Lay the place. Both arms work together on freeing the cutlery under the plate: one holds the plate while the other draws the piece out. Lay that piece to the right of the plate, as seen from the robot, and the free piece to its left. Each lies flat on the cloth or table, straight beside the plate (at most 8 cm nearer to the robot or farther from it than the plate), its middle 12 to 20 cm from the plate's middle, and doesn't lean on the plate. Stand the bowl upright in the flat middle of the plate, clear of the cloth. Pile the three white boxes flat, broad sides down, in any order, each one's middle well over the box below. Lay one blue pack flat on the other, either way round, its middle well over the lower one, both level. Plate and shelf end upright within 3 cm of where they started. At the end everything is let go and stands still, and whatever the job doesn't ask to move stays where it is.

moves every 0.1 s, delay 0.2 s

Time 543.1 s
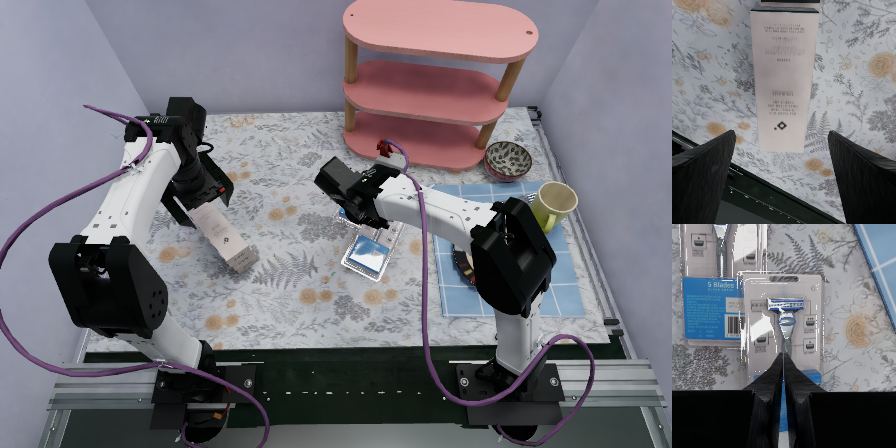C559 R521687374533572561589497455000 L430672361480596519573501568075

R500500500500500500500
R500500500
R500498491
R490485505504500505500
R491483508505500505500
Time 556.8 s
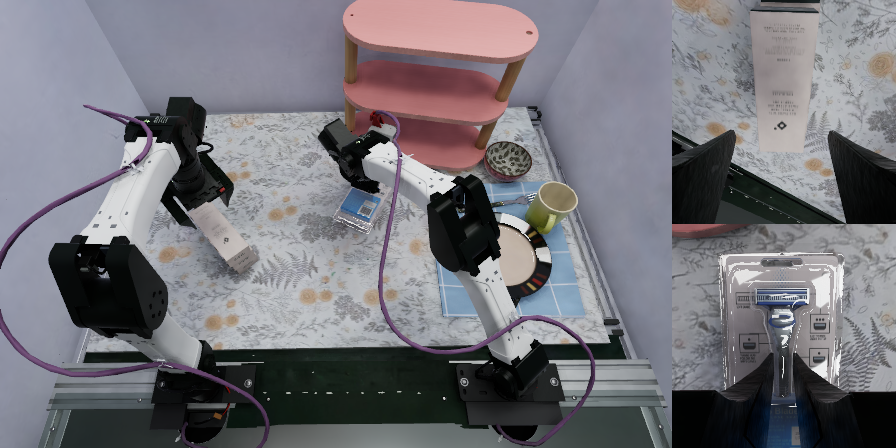C559 R519700400534575556589494454014 L430672361481596519573501568075

R500504508503501502490
R502507505
R503508505
R502502504
R501496502503501500490
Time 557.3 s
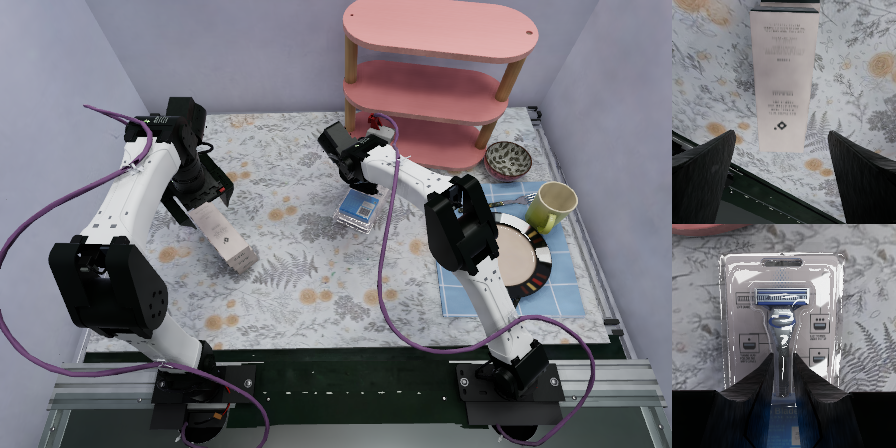C559 R518701401532575558589497455014 L430672361481596519573501568075

R501496501
R502496501
R502496501
R502496502
R502496501
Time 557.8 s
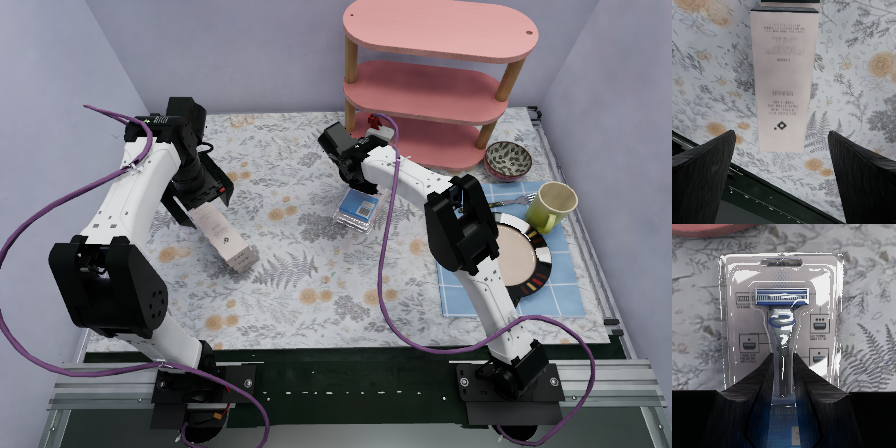C559 R518701401532574559589497455014 L430672361481596519573501568075

R502496501
R502496501
R502496501
R502496501
R502496501
R502496501
R502497502
R502497502
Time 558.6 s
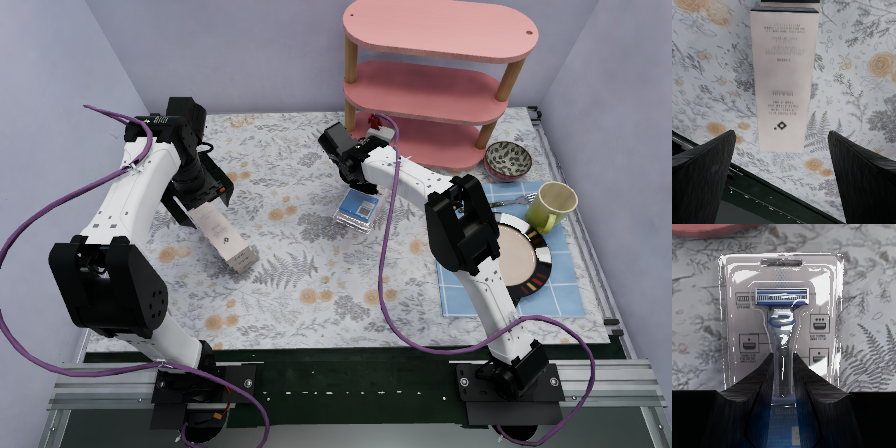C559 R518701401532574559589498455014 L430672361481596519573501568075

R502497501501502499528 L500500500500500500460
R502497501501502499528 L500500500500500500460
R502497501501501499525 L500500500500500500464
R502497501 L500500500500500500490
R502497501 L500500500500500500494
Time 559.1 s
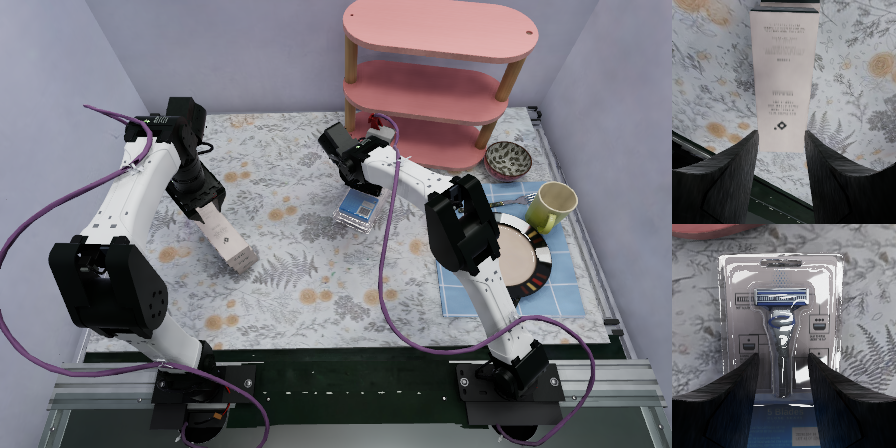C559 R518701401532574559589498455040 L430672361481596519573501568033

R501496502
R501496502
R501496502
R501486501
R500477500
R499467498 L516503499502502497500
R499456497502502501500 L531505498504503493500
R498458499503502501500 L533505498505504492500
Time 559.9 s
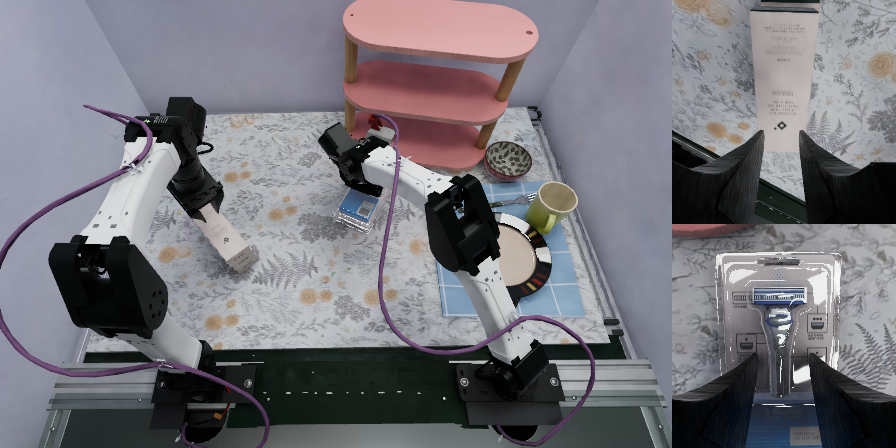C559 R519700401533575558589496455040 L430672361481596520573501568028

R504463490501502501500 L540506496505504490500
R509465482499502501500 L541505497506503489500
R513464476498502502500 L547508496505504488500
R519462472498503504500 L552508495505505487500
R523463470499503507500 L552508495505504487500
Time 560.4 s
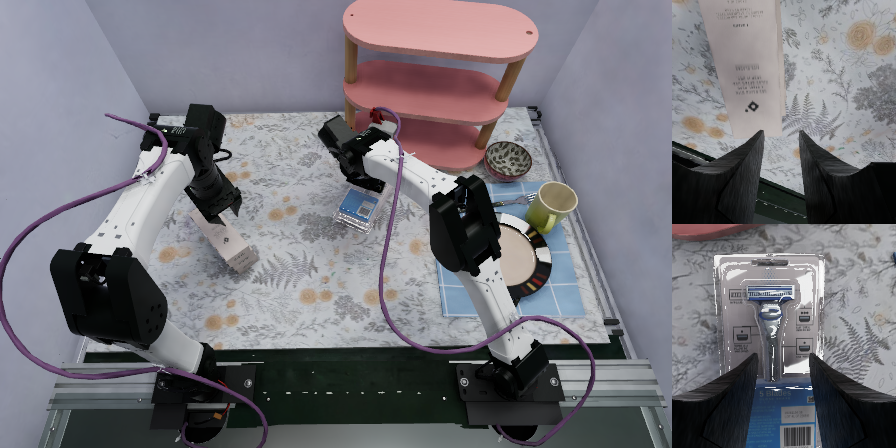C559 R521695398534576556589493454040 L444673359491596525578491562028

R525468470500504509500 L552508496505504486500
R524475470500504510500 L552507496505504486500
R523479475501504511500 L552507497505504486500
R521484476500504511500 L552506497505504486500
R520487474500503510500 L552507496505504485500
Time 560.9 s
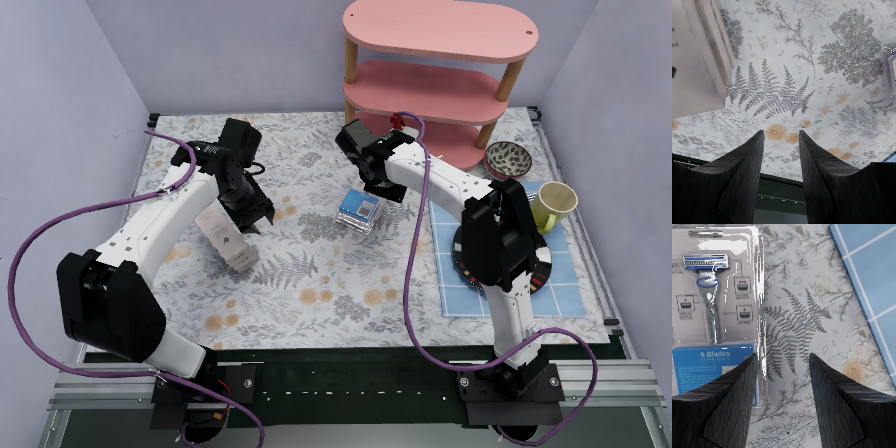C559 R532688384534579552588493452040 L462676356505595529582479554028

R520488472499503510500 L552507496504504485500
R521489471499502509500 L552506496504504485500
R521489471499502509500 L553507497504504485500
R521490472499502509500 L553510497503504486500
R521491471498502508500 L553513497502504486500
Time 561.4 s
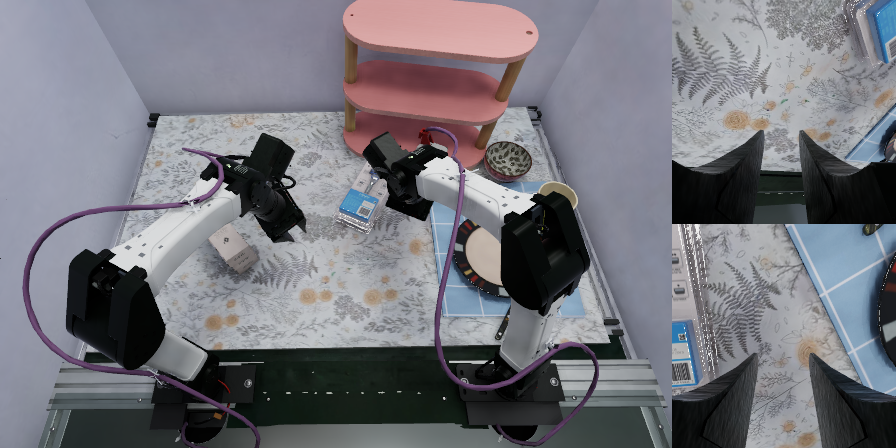C559 R543688371532582547587495450040 L480679353520592533582466546028

R513491481499501507500 L539511499501503490500
R514492480498500507500 L540513499500503490500
R516493477497500507500 L542514498500503489500
R522496469496500506500 L549516495500505488500
R524494466495500506500 L553516493500506487500
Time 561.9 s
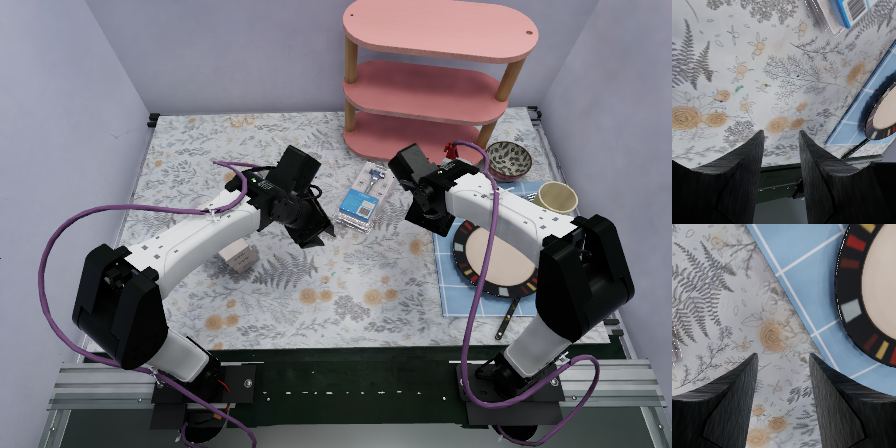C559 R551689361529585543585497448040 L495680352533588535579454540028

R524494465495500506500 L553515494500506487500
R525496463493500505500 L553513496501505486500
R518498471494499504500 L540511498500504489500
R517499469493499503500 L540510497500504489500
R518499467492499504500 L541509497500504488500
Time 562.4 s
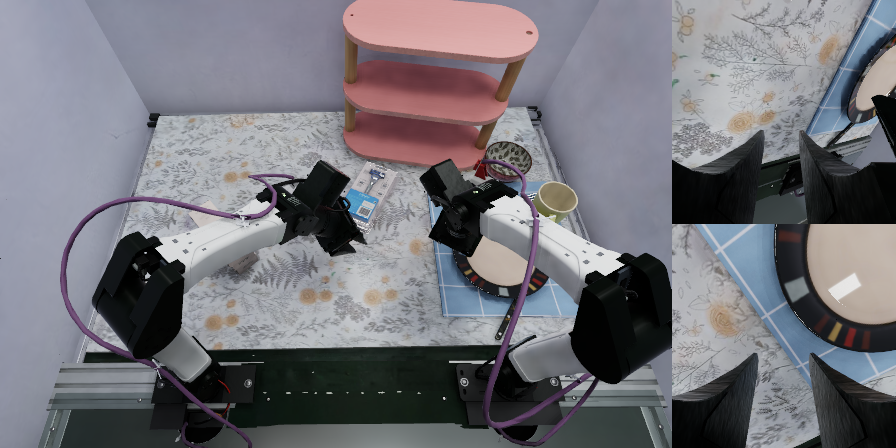C559 R562688349527588539584498446040 L512684349546582533576444533028

R524501460490500504500 L548510495500505487500
R520498466492500503500 L541509494500505489500
R517498467492499504500 L543505496501505488500
R516499467493498504500 L545500499502505487500
R521501463492499505500 L553497500503506485500
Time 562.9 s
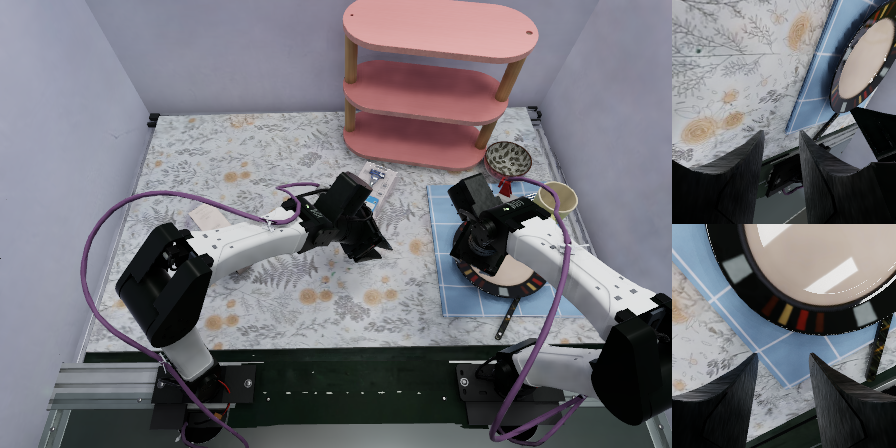C559 R570689339525591534583497445040 L524687347556577531572437528028

R516500468493499504500 L547496499502506486500
R516499468493498505500 L550494500502506485500
R516500466492498505500 L551492499502506484500
R521502461492499506500 L557494498502507483500
R513500469493498505500 L546495497502506486500
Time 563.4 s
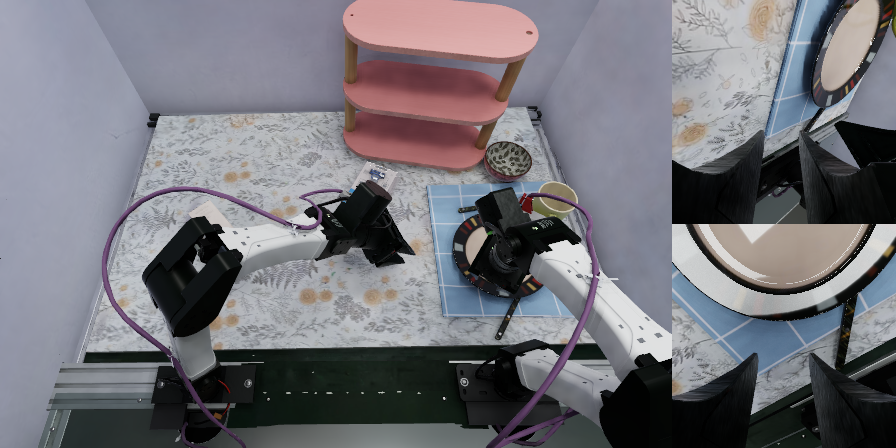C559 R578690329523593529582497443040 L538689346565570529566429524028

R509499472494496505500 L541496496501506487500
R507500475493495505500 L537494498501505487500
R508501474493496506500 L539492499502505487500
R508500476494497505500 L537495497501505488500
R504499479495496505500 L532496495501505489500
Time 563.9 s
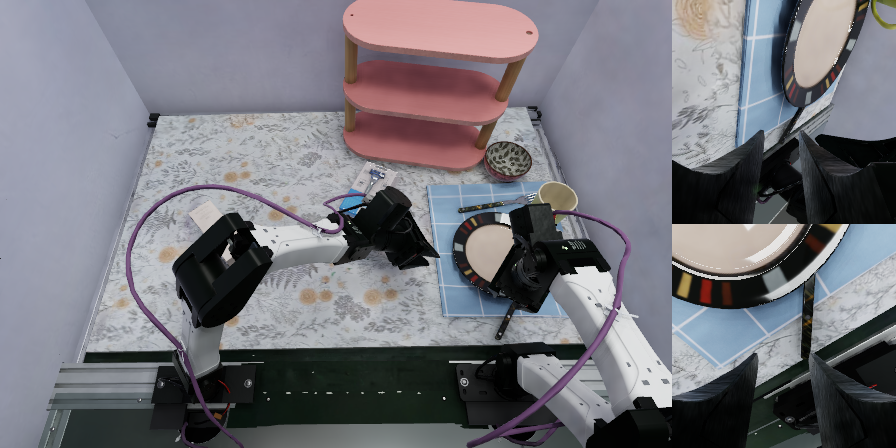C559 R586691320521595524580497441040 L551690345574562526559422519028

R501499482495496505500 L527495497501504490500
R500499485496496505500 L523494498501503491500
R498497492497497504500 L516495500501502493500
R497496497499497503500 L510496501501501495500
R496495501500497503500 L506498502501501497500
